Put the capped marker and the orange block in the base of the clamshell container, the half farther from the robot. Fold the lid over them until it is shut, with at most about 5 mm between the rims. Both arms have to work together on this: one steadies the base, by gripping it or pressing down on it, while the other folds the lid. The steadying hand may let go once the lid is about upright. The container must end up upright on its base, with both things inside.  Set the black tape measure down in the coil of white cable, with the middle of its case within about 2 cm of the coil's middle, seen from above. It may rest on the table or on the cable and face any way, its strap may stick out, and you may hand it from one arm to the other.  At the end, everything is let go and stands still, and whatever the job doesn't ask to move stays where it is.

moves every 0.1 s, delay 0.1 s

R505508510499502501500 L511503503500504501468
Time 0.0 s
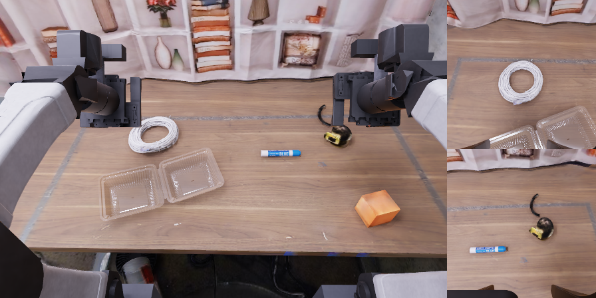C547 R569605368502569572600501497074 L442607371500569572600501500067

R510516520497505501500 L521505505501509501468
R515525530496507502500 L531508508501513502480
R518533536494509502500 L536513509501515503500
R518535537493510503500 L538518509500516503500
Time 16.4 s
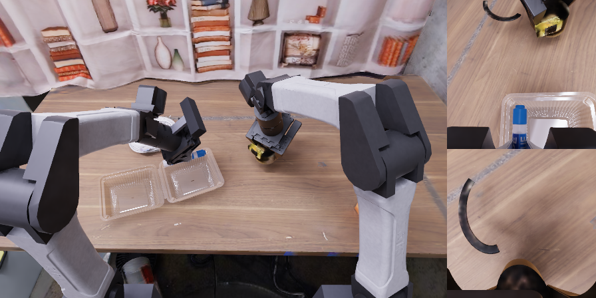C547 R530646385525587542580506440058 L475643378557572539533523409016

R498499501 L500471507511500498490
R498496503 L501471507511500498490
R499494504503500501490 L501471507511500498490
R499494503 L501471507511500498490
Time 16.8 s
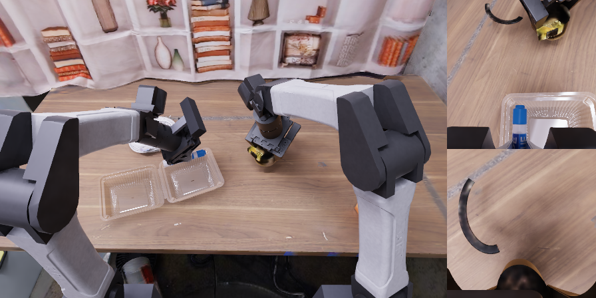C547 R529647385525587543580506440058 L475643378557572539533523409016

R500495502 L501471507511500498490
R500495502 L500471507511500498490
R500495502 L500473506510500498490
R500495501 L500480505508500498490
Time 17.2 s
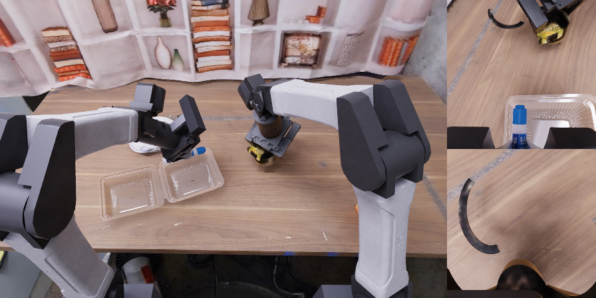C547 R529647385525587543580506440058 L475639379558570543534527410016

R500494501 L500488503505500499490
R500495501 L500490501504500499490
R500494502 L500490501504500499490
R500494502 L499490501504500499490
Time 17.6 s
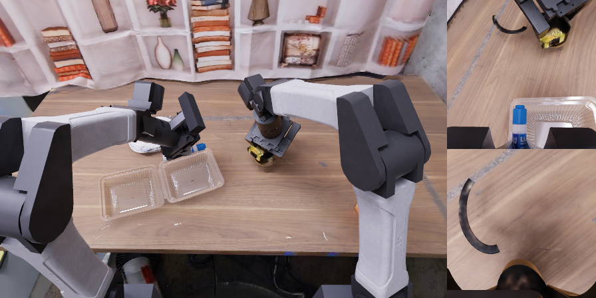C547 R529647385525587543580506440058 L475638379558569543534528410016

R500494501 L500489501504500499490
R500494501 L500489502504500499490
R500494501 L500489502504500499490
R500494502 L500489502504500499490
R500494501 L500489502504500499490
R500494501 L500489502504500499490
R500494501 L500490501504500499490
R500495501 L500492501
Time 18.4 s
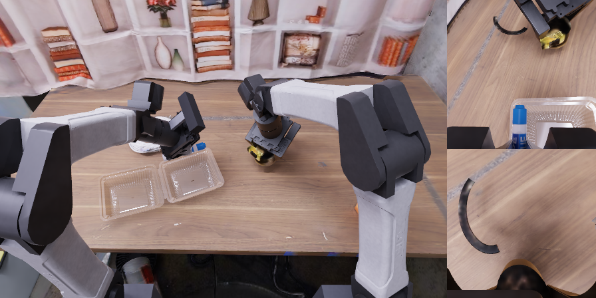C547 R529648385525587543580506440058 L475636380558567545534531411016

R500494501 L499496500
R500494501
R500494502
R500494502
R500494501
R501503501500500500490 L504508501497501500490
R501511500498500499490 L509516503495501501490
R502519499495500498490 L508526502492501502490
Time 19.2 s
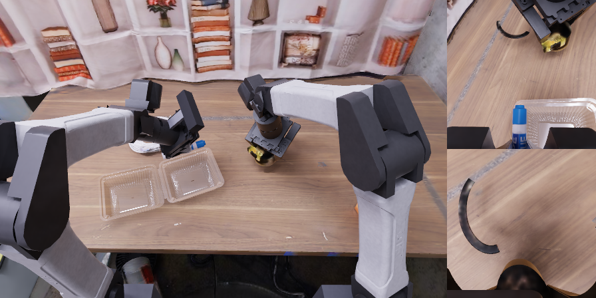C547 R529648385525587543580506440058 L475636380559567546534531411015

R503527497493500497490 L506536501489501502490
R503531496492500496490 L504539500488500502490
R503528496493500496490 L504536499489500502490
R502519497495500498490 L502531499490500502490
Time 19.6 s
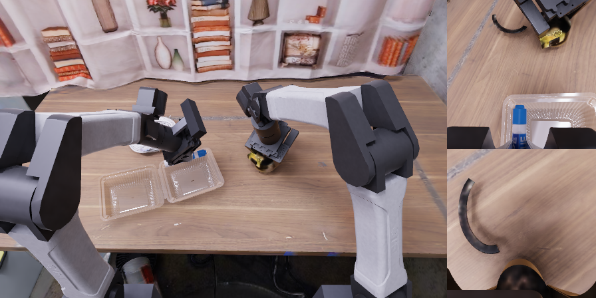C547 R530656383528589537580500440058 L475647379557573538533522408015

R502512499497500498490 L500529498491500502490
R501507500 L500523499493500501490
R501505500 L500519500494500501490
R501505500 L502514501495501501490
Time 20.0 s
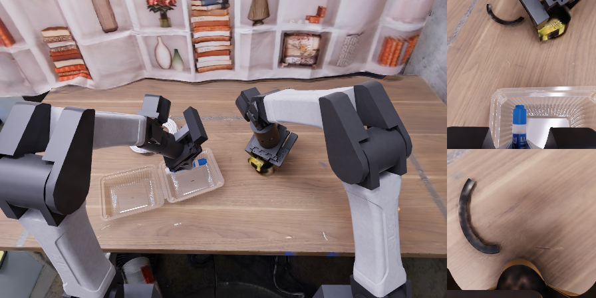C547 R530657383529589536580498440058 L475652377557575534533517407015

R501505500 L502512501496501501490
R501505500498500499517 L502509501497501501514
R501505500498500499517 L502507502497500501512
R500505500499500500513 L502507502497500500512
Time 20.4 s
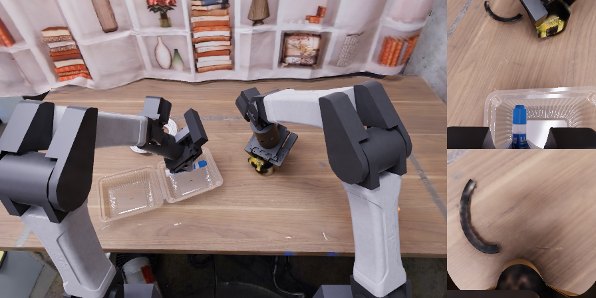C547 R531657383529589536580498440076 L475653377557576533532516407030

R500504500 L502507502
R500504500 L502507502
R500505499 L502507502
R500505498 L502508502
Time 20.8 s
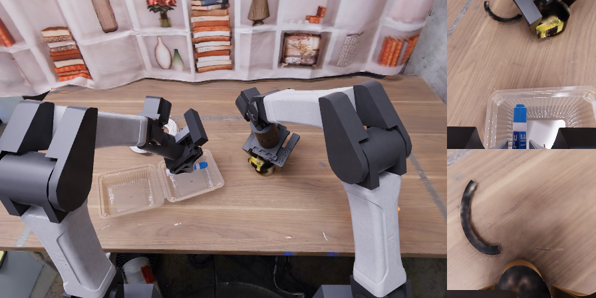C547 R530657384529588537580498440074 L475653377557576532532516407027

R499491501501500501500 L502506502
R498477503505500503500 L502502503
R497456505510500506500 L502486506504500500500
R496435506514500508500 L502472509508500499500
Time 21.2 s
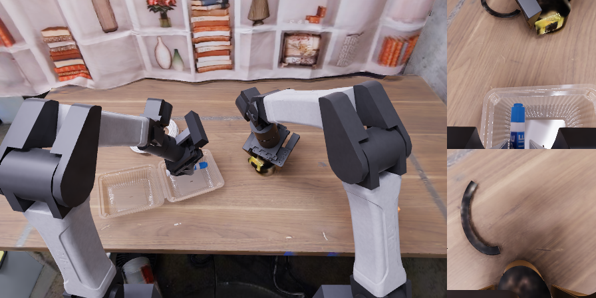C547 R530656384529588538580500440074 L475655377557576531532514406027

R501423502518499510500 L502452511514500498500
R508423496519497510500 L502432513519500497500
R521448485511492504500 L507430511519499497540
R530473477504487498500 L512440508516498497540
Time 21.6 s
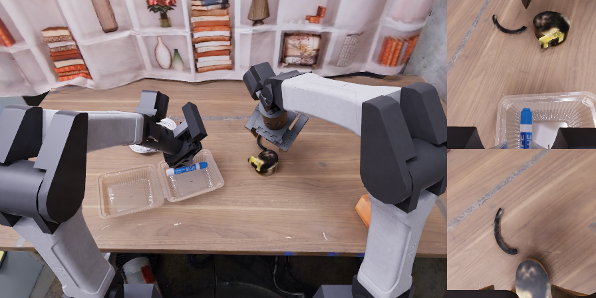C547 R531632384520580556580520443074 L475641380559570542533527409040

R534492476498485494500 L513455505511496498534
R535501473496483493500 L521471504503492498512
R532499472497481493500 L526478506499487499500
R532495472498479494500 L530481509496484499500
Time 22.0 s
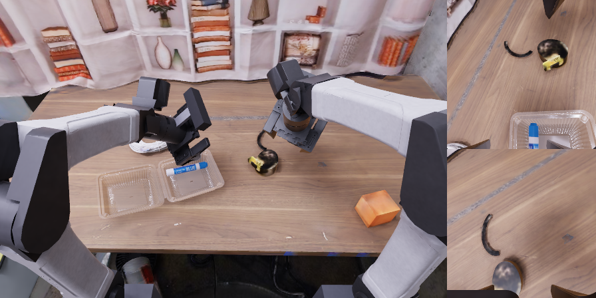C547 R543632376521580557587512452074 L482632380560566546534531411073

R520492481499483497500 L521487508496485500500
R520493482500483497500 L519497507492483500500
R522497479499482496500 L520505505489482501500
R530500471497480495500 L527507504487481501500
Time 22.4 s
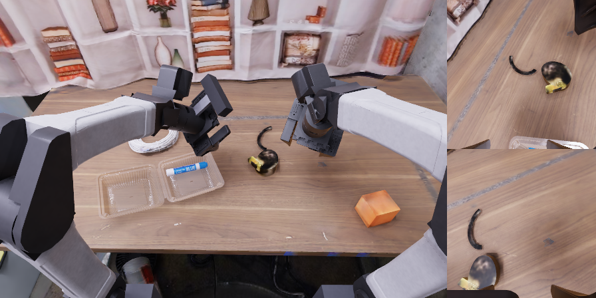C547 R552630370517579559593507463074 L492628382557565550544528414073

R523498479498484496500 L521506500489485501500
R521496480499482496500 L519505499489483501500
R521498478498481496500 L519506499488482502500
R527501472497479495500 L526507501487480502500
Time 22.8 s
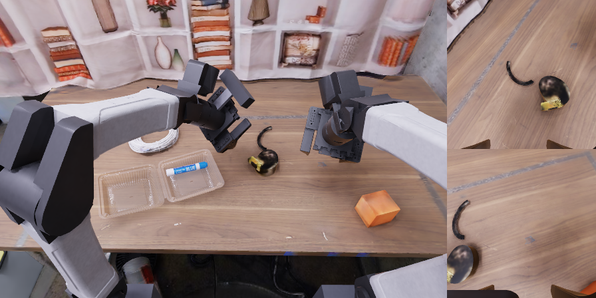C547 R562630364515579560597501474074 L502628384552568551553521418073

R521500478498483496500 L520507498489484502500
R519500477498482496500 L518511496488484502500
R520502475497480496500 L517513498487482502500
R526504470496478495500 L524515501487481502500
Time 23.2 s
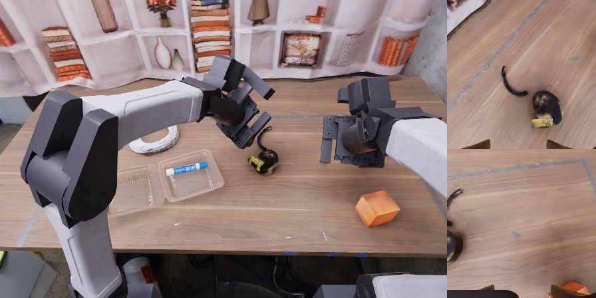C547 R571629358513578561599496485074 L512628384549572550561513422073

R520503476497482496500 L518513498489485503500
R517507476496480496500 L517517495489485503500
R516512475495479496500 L513520497488484503500
R518515474494480496500 L514521500489484503500
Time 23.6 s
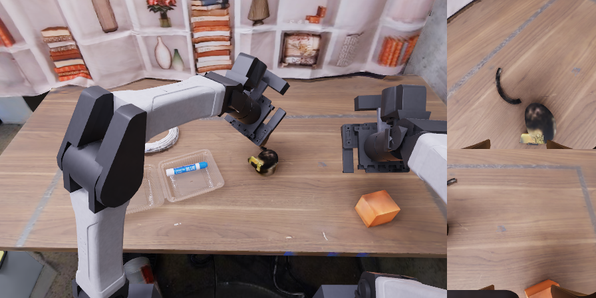C547 R581629353511577563599490495074 L521631385544575548569506428073

R516513476495482497500 L513521499490485503500
R505509483496483499500 L507517495492488504500
R501509485496484500500 L505514496493489503500
R499510486497486500500 L504513498494490503500
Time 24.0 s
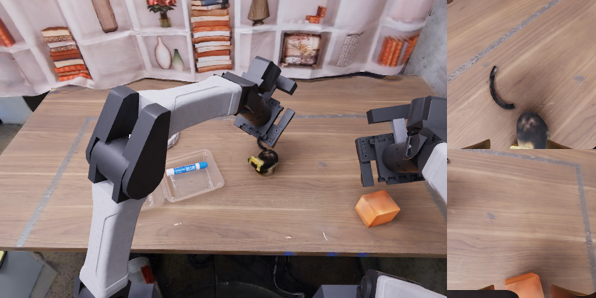C547 R589631349509578562599485505074 L525635386540579547575501434073

R500511485497488501500 L505513499494491503500
R500511486497489501500 L504513498494492504500
R499508489497490501500 L503513496495492504500
R498508490498490501500 L503512496495493504500
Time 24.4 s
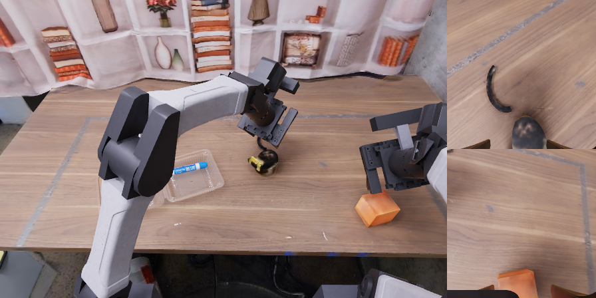C547 R592633347507578562598482511074 L528637387539580546578498438073

R498509490498491502500 L503512496495493504500
R498510489497492502500 L503512498495493504500
R496507492498493502500 L500511497496494504500
R493506493498493503500 L498510496497495504500
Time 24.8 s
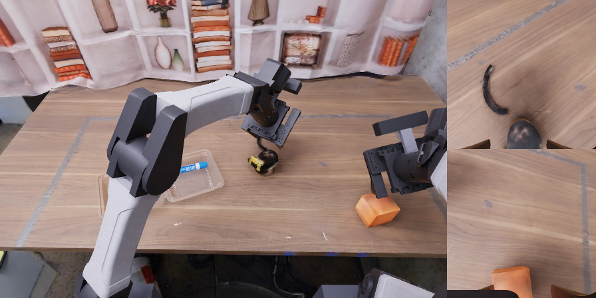C547 R594634346506578562597481515074 L530639387538581545580496440073

R492506494498494503500 L497508495497496504500
R492506493498495504500 L497508496498496504500
R492506493498496504500 L497508496498496504500
R492506493498496504500 L497508496498496504500
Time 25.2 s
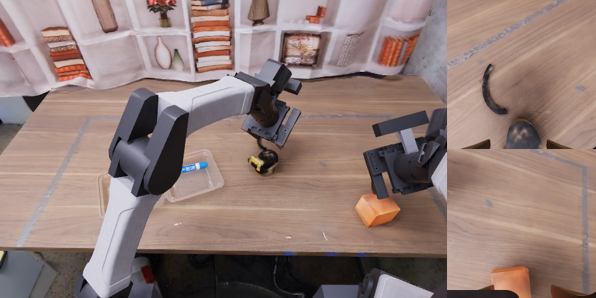C547 R594633346505578562597481516074 L530639387537581545580496441073

R492506493498496504500 L497508496498496504500
R492506493498496504500 L497508496498496504500
R492506493498496504500 L497508496498497504500
R492506493498496504500 L497508496498497504500
R492506493498496504500 L497508496498497504500
R492506493498496504500 L497508496498497504500
R492506493498497504500 L497508496498497504500
R492505494498497503500 L497507496498497504500
R494503495498498502500 L498505497499498503500
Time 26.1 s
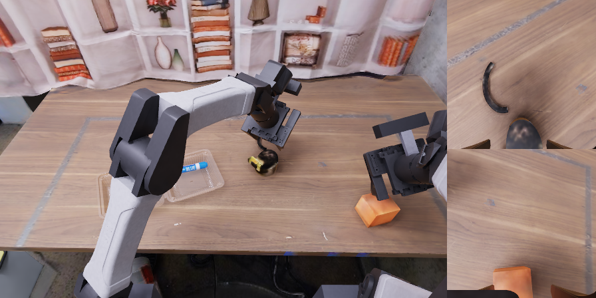C547 R593635345503579562597483518074 L530640386535582545581497442073

R495502496 L498502499
R495502496
R495502496
R495502496
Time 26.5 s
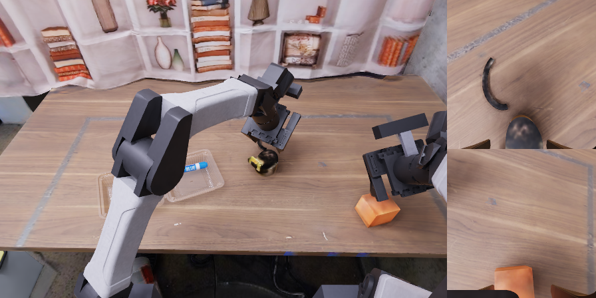C547 R593635345502579561597483518074 L529641386533583545582498443073

R496501496
R496501496
R496501497
R496501498
R497500498
R497500498
R499509497495500503500 L504504496499501501500
R500518496492500505500 L508510491498502502500
R499527495488500507500 L507519490496502503500
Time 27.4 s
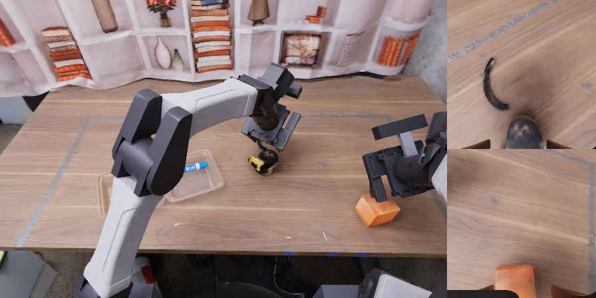C547 R592636345501580559597485519074 L530641386533583545582498443073

R498530495486500508500 L505526491495502504500
R498521496490500506500 L501523495495501503500
R498517496492500505500 L498520497496500503500
R498514497494500504500 L498516498497500502500
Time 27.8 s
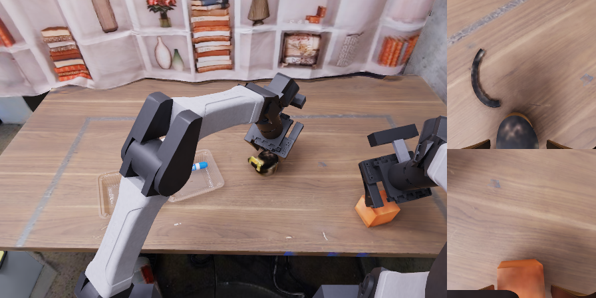C547 R592644343496587549598493520074 L531648383530586540581499442073

R498515497493500504500 L498515499497500502500
R498514497493500504500 L498516499497500502500
R498512497494500504500 L498516499497500502500
R498510497495500503500 L499514499497500502500
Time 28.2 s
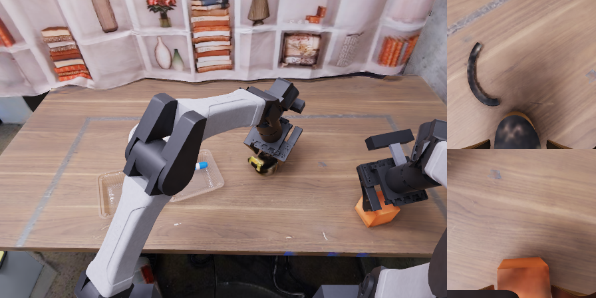C547 R591649342493590544598498520074 L531652383529588539581499442073

R498510498495500503500 L499512499
R498510497495500503500 L499512499
R498510497495500503500 L499510499498500501500
R499506498497500502500 L499508500
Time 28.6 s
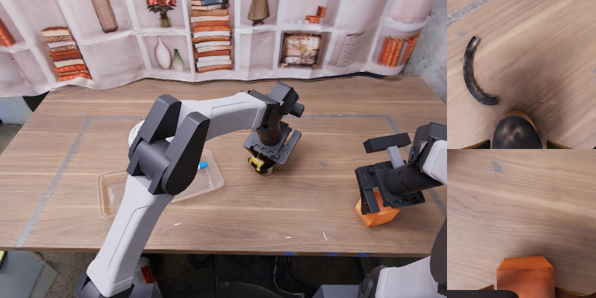C547 R591651341491591540598500520074 L530654383528588538581499442073

R499504499498500502500 L499508500
R499503500 L499506500
R499503499 L500505500
R500503500 L500504500
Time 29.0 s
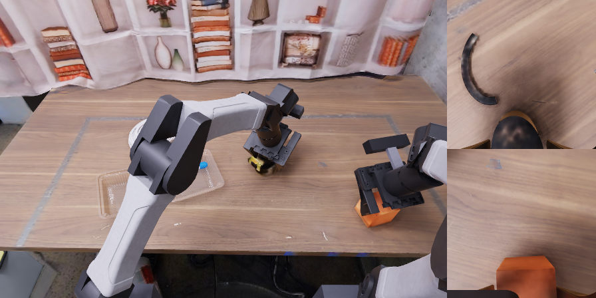C547 R591652341491591539598501520074 L530655382527589537581499442073

R500503500 L500504500
R499503500 L500504500
R500502500 L500504500
L500503500
R500502500 L500503500
L500502500
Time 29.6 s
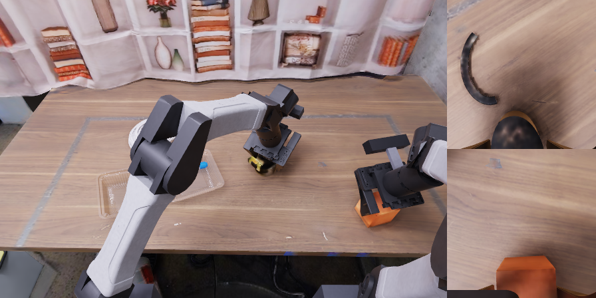C547 R591652341491592539598501520074 L530655382527589537581499442073

R500502500
hold
hold
hold
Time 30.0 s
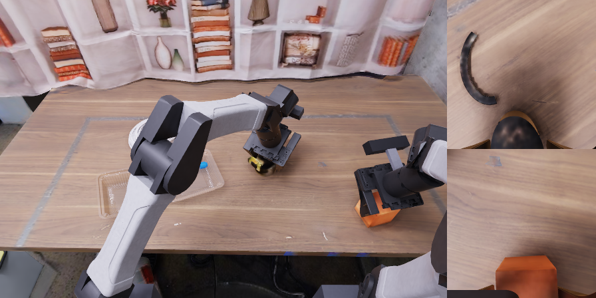C547 R591653341490592538598503520074 L530656382527589537581499442073

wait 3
R500498501
R500498501
R501498502
R501498502
R501498502
R501498502
R501498502
R501498502500500500468 L500500501500500500473
R501498502500500500468 L500500501500500500473
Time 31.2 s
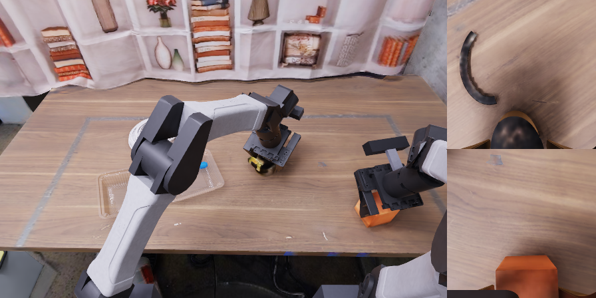C547 R591653340489592538598503520062 L530656382527589536581499442061

R501498502501500499481 L500500500500500500485
R501499501501500499482 L501500500500500500490
R501499501501500499482 L501500500500500500490
R501499501501500499482 L500500500500500500490
R503485505507500496490 L501486502503500498490
R504471508513500493490 L503472503505500495490
R505455510519500490490 L504451504508500492490
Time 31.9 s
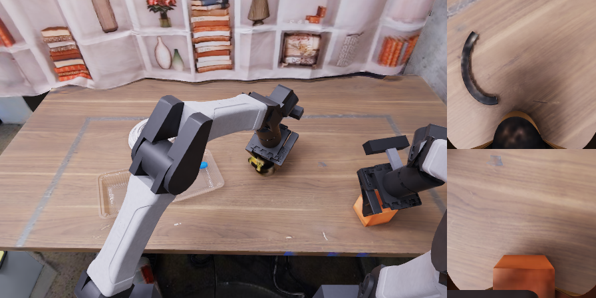C547 R591651341491591540598501520060 L530656382526589536581500442057

R505446510523500488490 L505431505512500489490
R496450508521500489490 L500410507516500486490
R494469504513500493490 L500417507515500487490
R488475504510500495490 L494415507516501486490
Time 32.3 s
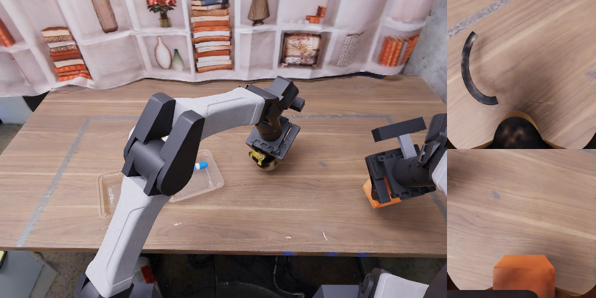C547 R591634345500579561597484520060 L531642383532584543581498442057

R476487504504501498490 L481439510512500490490
R466491506501502500490 L468457513508500494490
R460495506499504501490 L460467516506500496490
R475497502499507501490 L470472512506502497490
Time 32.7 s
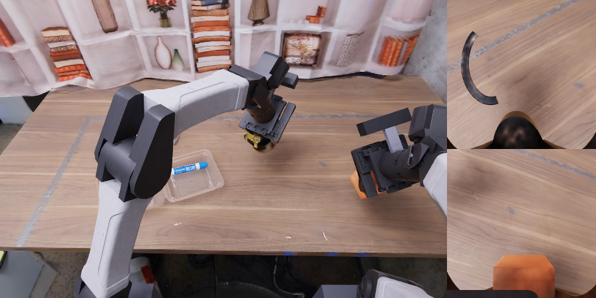C547 R580632347495578562595485527060 L523632387534581548583497445057

R477497503499509501490 L471473508506503498490
R475496505499509501490 L471472506506504498490
R466495508499507501490 L467472505505505498490
R474495507499507501490 L473472504506505497490
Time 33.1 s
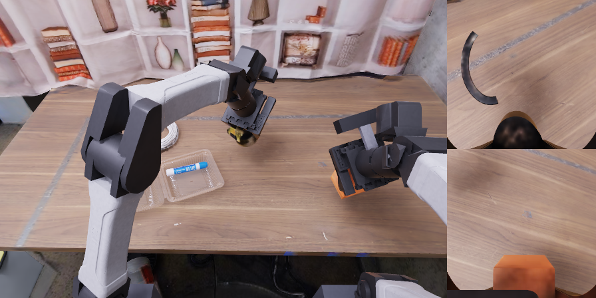C547 R568632348493580560595487528060 L513632391532582548584498446057

R477496507499509501490 L467473506506503498490
R474497508499509501490 L465475506506504498490
R466497509499507501490 L463475507505504499490
R473497507500506501490 L471475504506504498490
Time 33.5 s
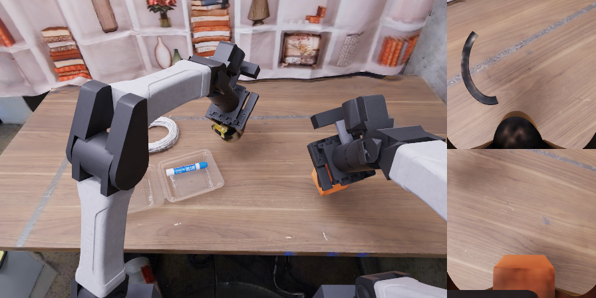C547 R557632350492582557595490528060 L502632395531582548585499448057

R474496508501508501490 L470475505506504499490
R471495510501508501490 L469475504506505499490
R464495512501507501490 L465475506506505499490
R471495510501506502490 L473475503506505499490
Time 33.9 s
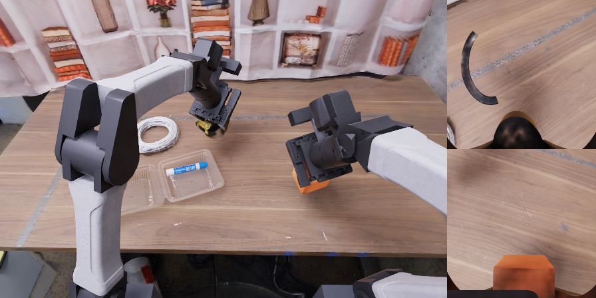C547 R546632352491583555595491529060 L491632398529583548586499449057

R473496510501507502490 L469475505506504499490
R470496511501507502490 L469475505506504499490
R462496512501506502490 L465474506506505499490
R469496509501505502490 L473473505506505499490
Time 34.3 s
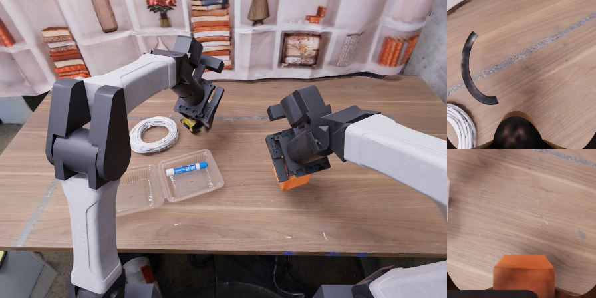C547 R535632354489584553596494528060 L480632401528584547586500450057

R471496509501505502490 L471473507507504500490
R469496510500505502490 L471472510507505500490
R461497512500505502490 L468471514508505500490
R468498508500504501490 L476471513508505499490
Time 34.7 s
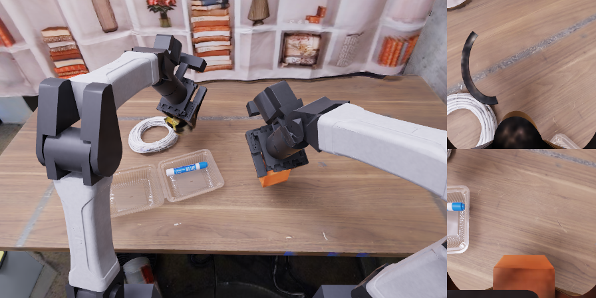C547 R524632357487585552596497529060 L469631403526584547587500451057

R469498507500504501490 L473479514507504500490
R469498507500505501490 L471488513505504501490
R461498510500504502490 L468493514504505501490
R469499507500504502490 L475495513504505501490
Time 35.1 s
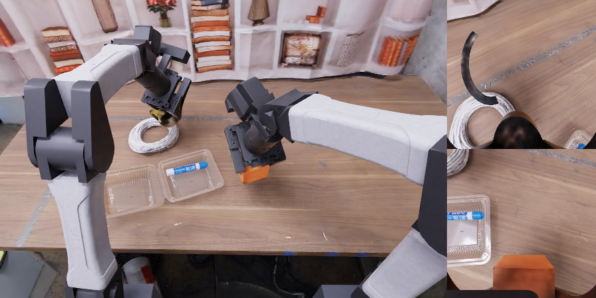C547 R512632359485585550596500529060 L458628407525583549587502452057

R469500507500504502490 L475501513503504501490
R468500507499504501490 L477506514503504501490
R459500509499503502490 L475510517504504501490
R467501506500503501490 L482506515505505501490
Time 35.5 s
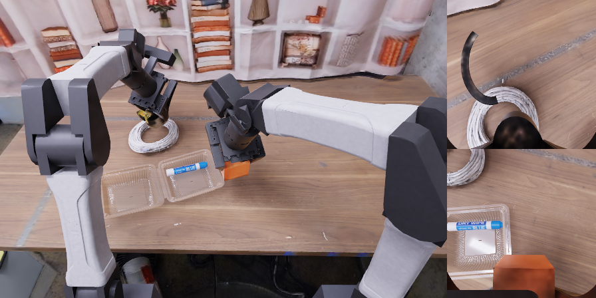C547 R500632362483586548596503529060 L449634409523585547588502452057

R469504505499503501490 L483503516506504501490
R471506505499504501490 L486499518508504501490
R467507508499503501490 L490498520509504500490
R470508506499503501490 L491497521509504500490
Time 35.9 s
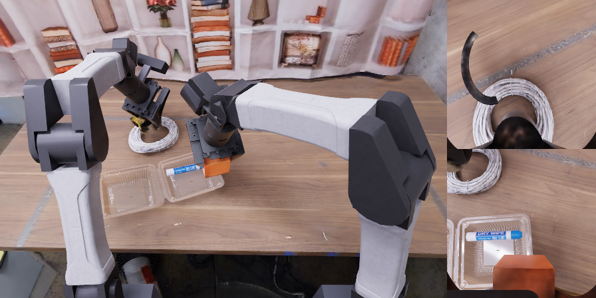C547 R490633365481586547596505529060 L443639410522587545588502453057

R479506503 L493494520509504500490
R484505502499503501490 L496489518510504500490
R486505502 L499485518510504500490
R485505502 L501483517510504500490
